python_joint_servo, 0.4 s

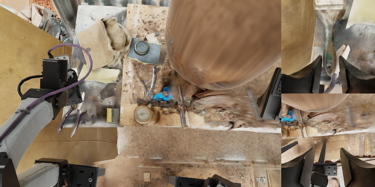R joints -20 65 90 -77 -12 -15, 222 -281 317, 63 -1 -78, -1 -100 0, 49. L joints 3 77 34 -19 -6 -12, 263 254 34, 46 13 -88, 28 -96 0, 33. Camera 55 1 778, 32 2 -95, 11 -99 1
right.servo_j([-0.345, 1.139, 1.576, -1.352, -0.209, -0.257])
right.gripper.move(0.049)
left.servo_j([0.048, 1.341, 0.591, -0.333, -0.111, -0.212])
left.gripper.move(0.033)

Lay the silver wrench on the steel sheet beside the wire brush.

right.gripper.move(0.050)
left.servo_j([0.032, 1.271, 0.694, -0.503, -0.119, -0.226])
left.gripper.move(0.032)
